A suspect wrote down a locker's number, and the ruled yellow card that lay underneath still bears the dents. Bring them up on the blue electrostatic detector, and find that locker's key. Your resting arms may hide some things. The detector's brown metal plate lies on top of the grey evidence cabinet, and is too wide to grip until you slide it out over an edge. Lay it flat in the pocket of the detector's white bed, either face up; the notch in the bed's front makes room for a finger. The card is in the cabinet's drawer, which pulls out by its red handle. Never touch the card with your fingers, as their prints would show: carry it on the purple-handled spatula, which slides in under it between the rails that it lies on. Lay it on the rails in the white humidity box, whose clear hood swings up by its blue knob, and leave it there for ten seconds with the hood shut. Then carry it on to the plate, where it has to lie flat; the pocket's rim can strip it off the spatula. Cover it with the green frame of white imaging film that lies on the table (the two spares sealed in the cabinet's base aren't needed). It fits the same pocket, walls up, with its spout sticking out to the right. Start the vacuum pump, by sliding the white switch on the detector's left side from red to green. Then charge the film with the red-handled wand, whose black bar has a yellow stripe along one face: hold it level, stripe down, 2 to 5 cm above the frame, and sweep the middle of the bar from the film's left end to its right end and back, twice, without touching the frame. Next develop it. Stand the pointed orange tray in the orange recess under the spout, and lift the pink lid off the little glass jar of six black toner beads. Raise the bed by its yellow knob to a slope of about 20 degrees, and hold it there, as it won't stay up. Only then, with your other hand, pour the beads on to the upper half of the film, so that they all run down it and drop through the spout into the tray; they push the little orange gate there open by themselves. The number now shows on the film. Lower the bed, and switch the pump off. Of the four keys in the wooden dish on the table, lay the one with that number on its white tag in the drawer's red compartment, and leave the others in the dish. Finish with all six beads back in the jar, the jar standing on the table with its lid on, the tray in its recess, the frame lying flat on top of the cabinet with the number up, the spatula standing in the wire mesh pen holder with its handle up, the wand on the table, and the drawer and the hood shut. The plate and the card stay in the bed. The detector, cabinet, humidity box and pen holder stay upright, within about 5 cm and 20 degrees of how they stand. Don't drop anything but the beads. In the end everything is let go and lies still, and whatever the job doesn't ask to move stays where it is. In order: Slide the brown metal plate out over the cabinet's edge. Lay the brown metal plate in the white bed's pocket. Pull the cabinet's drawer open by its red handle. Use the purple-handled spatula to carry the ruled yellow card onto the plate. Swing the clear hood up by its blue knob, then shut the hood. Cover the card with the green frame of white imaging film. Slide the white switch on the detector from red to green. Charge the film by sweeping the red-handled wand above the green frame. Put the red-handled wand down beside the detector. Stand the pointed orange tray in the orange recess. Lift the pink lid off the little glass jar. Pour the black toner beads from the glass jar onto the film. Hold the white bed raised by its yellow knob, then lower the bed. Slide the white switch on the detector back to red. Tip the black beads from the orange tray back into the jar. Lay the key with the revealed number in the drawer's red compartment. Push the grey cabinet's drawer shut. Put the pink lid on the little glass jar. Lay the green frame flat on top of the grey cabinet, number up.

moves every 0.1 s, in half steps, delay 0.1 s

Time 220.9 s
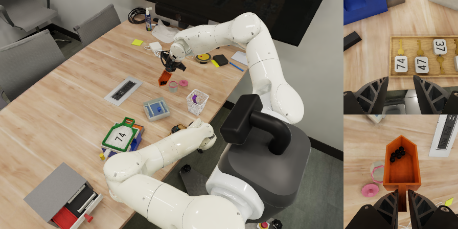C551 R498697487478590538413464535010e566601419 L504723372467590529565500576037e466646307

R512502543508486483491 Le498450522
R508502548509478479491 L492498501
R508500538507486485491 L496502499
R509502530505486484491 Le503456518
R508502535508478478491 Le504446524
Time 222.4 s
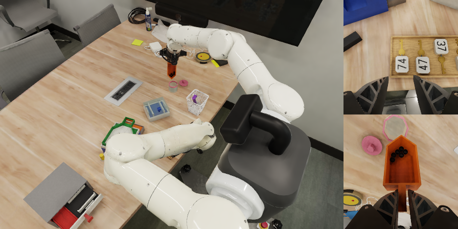C551 R501697506493589545400495494010e549613417 L504723372467590528565500576037e468631314

R504500511502490491491 L496498502
R502500510502494494491
R501500506
hold
hold
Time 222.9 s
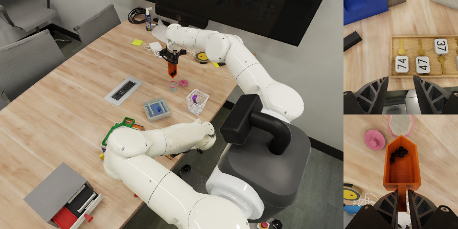C551 R501697507495589546401500489010e548615416 L504723372467590528566501576037e469628316

hold
hold
hold
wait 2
R503504490512500502491
R504508480523500503491
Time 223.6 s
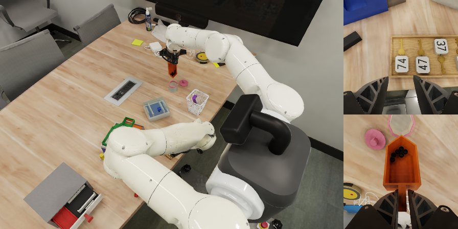C551 R501697508495587549401500490010e548614416 L504723372467590528565500576037e469627316

R502514466523498503491
R501514467523498503491
R502512468522500502491
R503512471522500502491
R500508474519498502491
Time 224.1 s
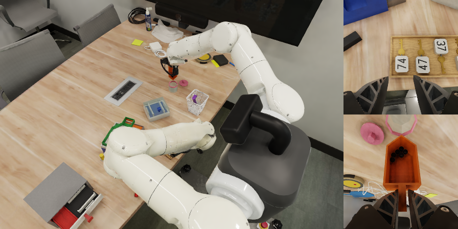C551 R502699503493573568400500491010e551604415 L504723372467590528565500576037e469627316

R502508476514498501491
R499504482513498500491
R498504483513498500491
R500504484512500502491
R504506483510500500491
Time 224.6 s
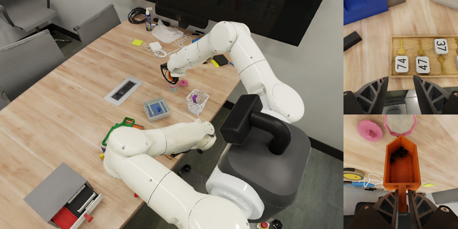C551 R502699498492562578400499490010e550603414 L504723372467590528565500576037e469627316

R503504484511498499491
R501504483513498500491
R502506481514500501491
R504506480514500501491
R502506481513498500491
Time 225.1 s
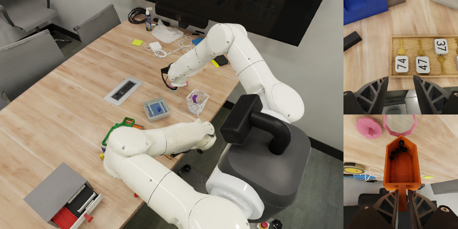C551 R502699495491551585400499490010e547604413 L504723372467590528565500576037e469627316

R501506483511498499491
R503506484510500500491
R501506486510500500491
R501504486508500499491
R501504486508500499491
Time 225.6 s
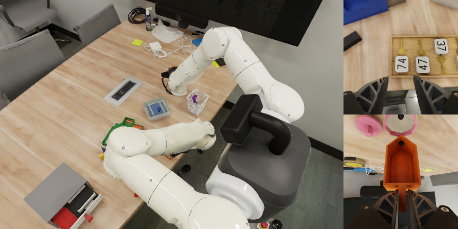C551 R503700492491542590400499490010e543607412 L504723372467590528565500576037e469627316

R502504491507498501491
R502506494
R501504496
hold
hold
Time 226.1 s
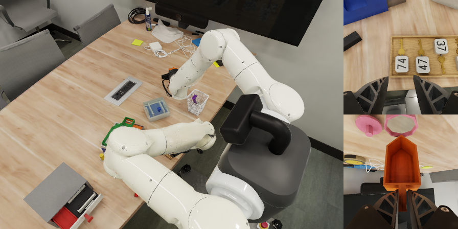C551 R503700490490538592401499490010e542608411 L504723372467590528565500576037e469627316

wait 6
L490524510
L478550521
L474560520
L478554518
L487532510
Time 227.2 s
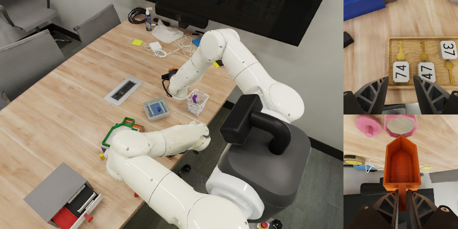C551 R503700490490538592401499489010e542608411 L500732376467590529565500576037e470632316

L489528507
L491530508
L493526505
L497510503500500500463
L500502500500500500463
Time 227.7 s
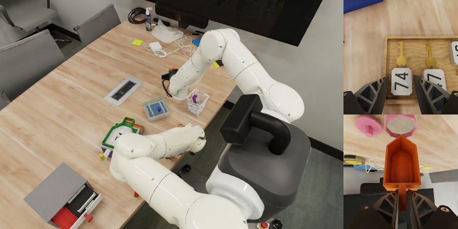C551 R503700490490538592401499489010e542608411 L497738378467590528565500576033e471636317

L500502500500500500472
L502502501500500500472
L501502498500500500472
L501476498
L501450498
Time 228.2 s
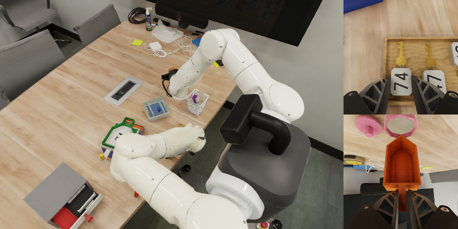C551 R503700490490538592401499489010e542608411 L497738378466590528565501576029e471636317

L502460504e488488490
L502486504e493504492
hold
hold
hold
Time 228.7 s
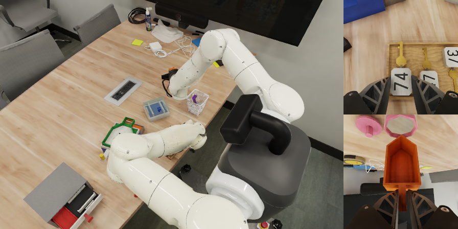C551 R503700490490538592401499489010e542607412 L497732378466590528565500576029e468633315

hold
R500488510488502498491 L490474490507502498490
R499476520480500496491 L478450477512504494490
R495460529479500501491 L469436475516504493490
R499474520487502500491 L481458485509502495490
R500480510489504507491 L481460482508502496490
R500492500484504510491 L475450474512504494490
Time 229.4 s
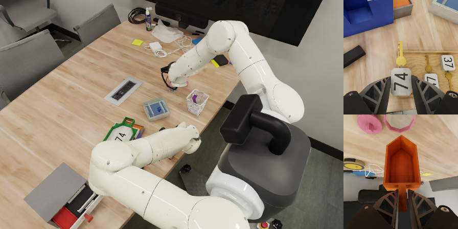C551 R502696493491551585401499490010e548601413 L492722373471588537567491574029e460627303

R497486500483504515491 L467442471514504496490e462474413
R498492490485504519491 L462450464510504498490e466482411
R497496485487506523491 L459460459510502498490
R497502482488506521491 L459466462508500499490
R495500483488504521491 L457480455504498501490
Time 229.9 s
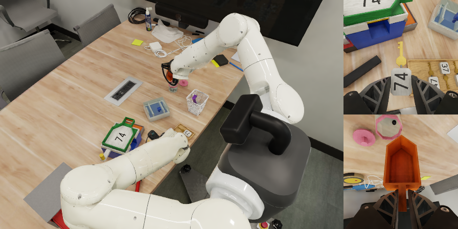C551 R502694491485560578402482495010e557598415 L483710365475585546568482571029e453621283

R498500483487504523491 L449490451
R498500483487506523491 L447494447500496503490
R497500482488506521491 L446496449501496506490
R495500481488506521491 L449500449499496504490e504506421
R498500480488506521491 L446502446499496504490e507512418
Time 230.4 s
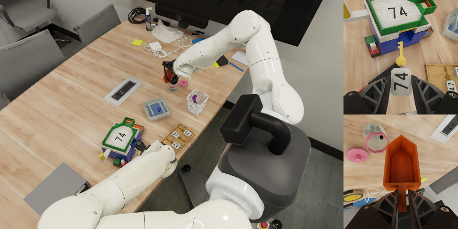C551 R501694487476565572407463502010e567598417 L470708353472583547568482572029e452617265

R497500487492502514491 L468500466
R497500485492504514491 L468500466499496502490
R496500476488506518491 L456500456
R495500471486506520491 L445500448497496503490
R497498482491504511491 L465500467
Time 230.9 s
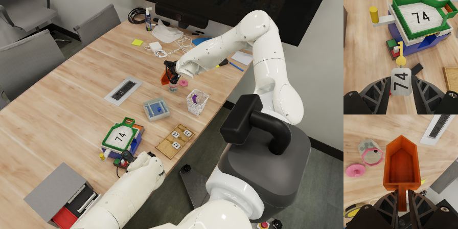C551 R500694482469567567414450510010e575599419 L459708342469583546566484573029e454618249

R496500476491504511491 L467500468497496503490e515510456
R494500467487508516491 L456500456e524514442
R494502459485508519491 L447500447497494503490
R494498475492504514491 L462500467497494503490
R495500471490506512491 L464500468496496502490
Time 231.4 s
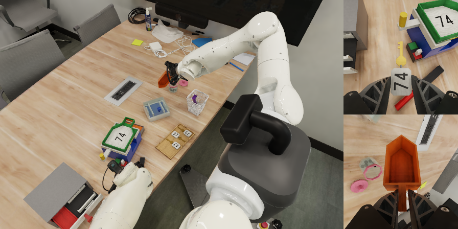C551 R499694475463569563422440520010e582602420 L449708332465583543565488575029e460620235

R493500458487508516491 L454500458494496501490
R490500448485508519491 L442500448494494501490
R494500467490506512491 L462498467e521512468
R494500467491506511491 L462498467496496502490e520514472
R492502455486508514491 L454500458493496502490
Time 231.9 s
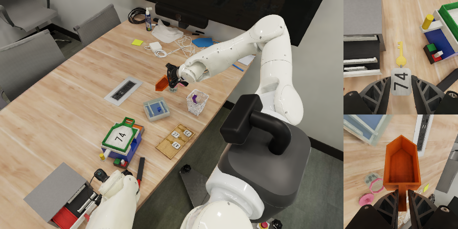C551 R498694466458570559432434531010e588605420 L439708322464585538563492577029e465621227

R493504445482510516491 L443500449493494502490
R495500465491506511491 L461498469496496502490
R493502464491506511491 L462498467496494502490
R495504452486508514491 L456500456493496499490
R492504442482508516491 L443500446492494501490
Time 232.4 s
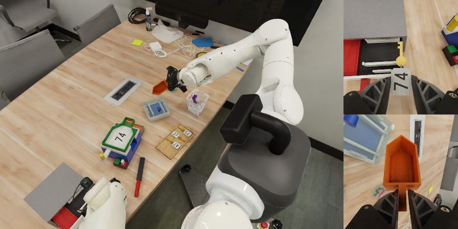C551 R496694455454570554443430543010e592609420 L429708312462587532561497580029e469623222

R491502438479512516491 L442498448490494497490
R489502434479514516491 L445500448489494491490
R490502446483510515491 L452496461492496491490
R492504442482510513491 L456496465490496487490
R493504432477514515491 L456496462486496479490
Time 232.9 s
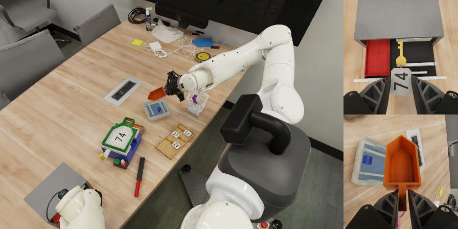C551 R494694441449572548459431560010e595614420 L417709300467592522558501581029e470622220

R493502445483510512491 L463494473491496485490
R494502447483510512491 L460494473490496484490e480496525
R490502436477514515491 L465498467485498475490
R493504445481510511491e487496503 L465498477490498484490
R493504445481510511491e485492503 L482498491497498495490
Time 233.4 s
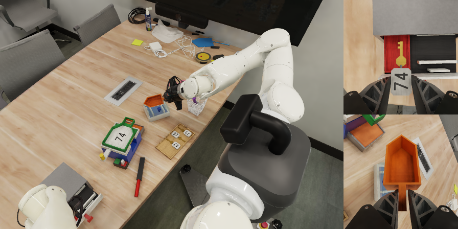C551 R492694426446573541476439575010e595617421 L408708291485598511557500582029e465620227

R490502436477514512491 L497500497
R492502450482508509491
R494504454482510509491
R493508445474518513491 Le498482506
R492514440472520513491 Le498480506
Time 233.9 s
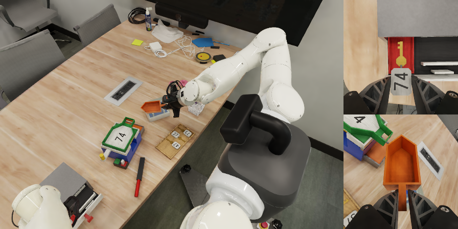C551 R490694414443574535491452587010e592617422 L407708291486599510556500583029e464619229

R494516447471520510491
R495520455471522507491
R495520462472522509491
R495522468472522509491
R498524470471524507491 Le499480507
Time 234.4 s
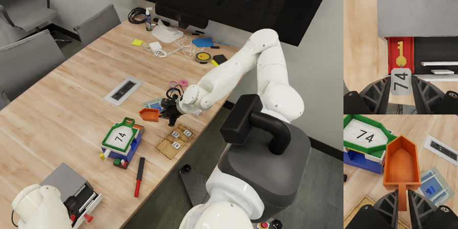C551 R488698402441576527514477596010e587619423 L407708291486599510556500583029e463617230

R499528473472524506491 Le498478509
R497532475475522506491
R498550483482514503491
R499566489489508501491
R503558493493506499491
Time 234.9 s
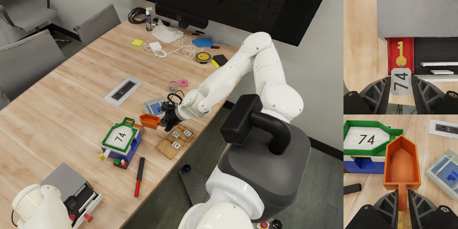C551 R487707396441578521532498595010e583623423 L407708291486599510556500583029e463615230

R504550495 Le498478509
R501544498 Le498476509
R503540497 L498500496
R501532498
R501528498
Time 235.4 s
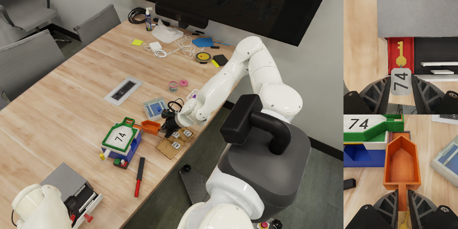C551 R487718395442578521534500594010e578627423 L407708291486599510556500583029e463613232

R501522498
R501518498 Le498476512
R500514500 Le497474513
R500514500 L498498496
R500514497
